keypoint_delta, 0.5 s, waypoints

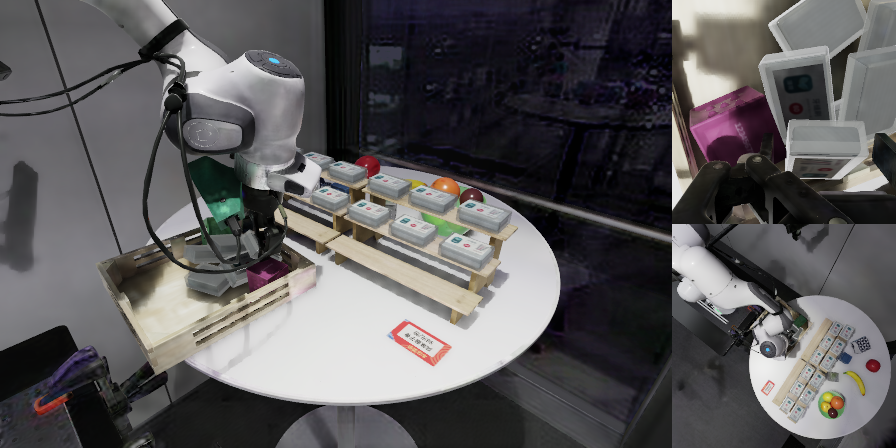R -157 373 598, -24 94 26, -51 -35 79, 69. Camera 453, -1 49 87, 100 1 0

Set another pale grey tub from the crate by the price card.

R500496499502502497497498504
